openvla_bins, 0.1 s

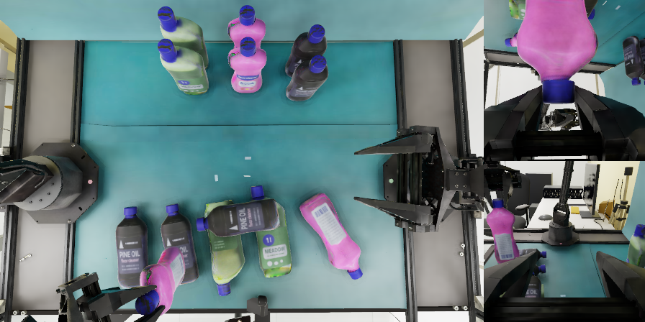R 181 22 392, -100 -4 -6, 4 -100 4, 61. L -137 211 400, 63 -19 76, -35 -94 5, 27. Camera 701, 1 -8 -100

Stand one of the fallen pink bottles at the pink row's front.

128 128 128 128 128 128 255 136 109 125 128 128 109 0
